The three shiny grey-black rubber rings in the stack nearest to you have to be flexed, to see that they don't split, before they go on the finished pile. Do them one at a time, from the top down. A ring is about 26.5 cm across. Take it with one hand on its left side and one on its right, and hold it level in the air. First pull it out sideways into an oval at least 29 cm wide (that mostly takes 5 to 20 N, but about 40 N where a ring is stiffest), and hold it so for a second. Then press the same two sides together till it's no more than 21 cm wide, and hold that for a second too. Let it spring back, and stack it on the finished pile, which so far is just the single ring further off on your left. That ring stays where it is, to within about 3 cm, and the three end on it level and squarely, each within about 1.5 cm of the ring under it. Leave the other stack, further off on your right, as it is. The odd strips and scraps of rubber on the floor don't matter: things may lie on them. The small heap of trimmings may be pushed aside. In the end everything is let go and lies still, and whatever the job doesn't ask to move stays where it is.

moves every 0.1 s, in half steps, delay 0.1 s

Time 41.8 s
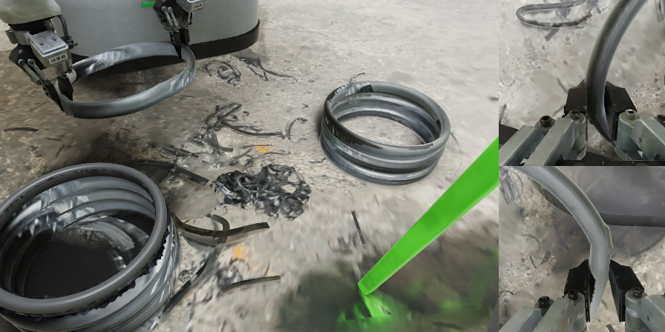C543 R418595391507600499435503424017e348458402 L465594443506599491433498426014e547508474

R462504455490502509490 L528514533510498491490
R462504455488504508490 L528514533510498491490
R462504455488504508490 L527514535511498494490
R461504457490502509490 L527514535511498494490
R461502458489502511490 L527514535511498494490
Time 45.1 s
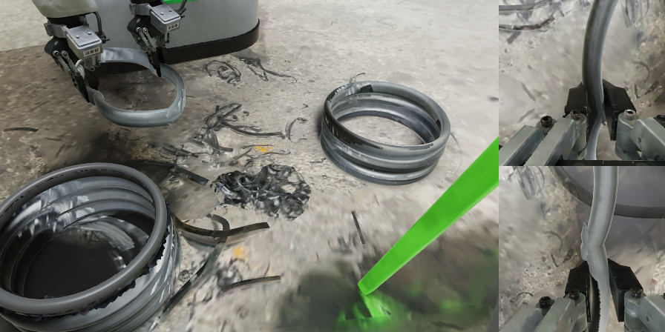C543 R425597401502600496433499426016e356462396 L455598429509599494435501424013e533510464

R544488530506498490490 L463484479492504510490
R543488532508498490490 L463482479492504510490
R543488532508498490490 L463482479493504508490
R543488532508498490490 L463482479493502508490
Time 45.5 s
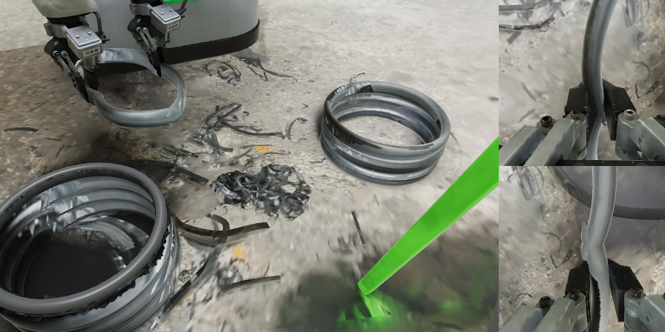C543 R425597402502600496433499426016e356462396 L455598429509599494435501424013e533510464

R543488532508498490490 L464482477493502508490
R543488532506498490490 L464484477493502508490
R544488530506498490490 L464484477493504508490
R544488530506498490490 L465482480493504508490
R543488532509496488490 L465482480492504510490
R543488532509496488490 L463482479492502510490
R543488532508498490490 L463482479493502508490
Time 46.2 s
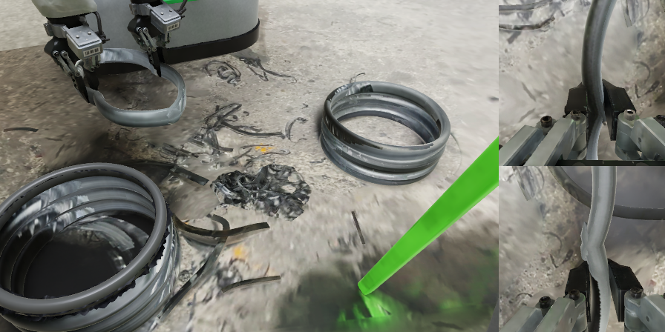C543 R425597402503600496433499426016e356462397 L455598429509599494435502424013e533510464

R543488532506498490490 L464484477491502507490
R544488530506498490490 L464484477491504507490
R541488532508498490490 L463484479493504508490
R529488520507498492490 L474482494493504508490
